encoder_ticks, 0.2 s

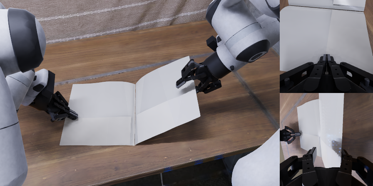R joints -7 5 -6 -143 64 132 -92, 470 -240 143, 21 62 -75, -22 -72 -66, 47. L joints -2 39 2 -110 -56 124 97, 566 125 24, -11 -67 -73, -99 15 1, 1. Camera -217 112 855, 69 -20 -70, -28 -96 0
1973,2109,1978,417,2773,3555,1001,47,2028,2496,2074,801,1407,3457,3153,1

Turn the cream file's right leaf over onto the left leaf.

2039,1992,2059,403,2563,3634,1334,37,2020,2532,2070,811,1400,3489,3165,0
